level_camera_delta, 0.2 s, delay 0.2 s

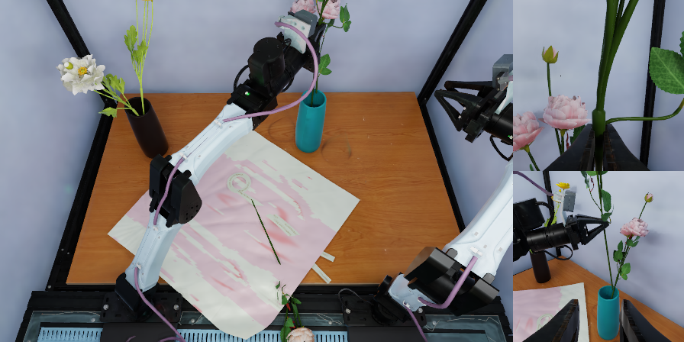R 338 466 458, -67 9 74, 74 1 67, 26. L 134 500 692, 63 -22 74, 76 0 -65, 4. Camera 959, -1 85 53, 100 2 0

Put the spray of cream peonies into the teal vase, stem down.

R500500500500500500499 L519570505495500511496
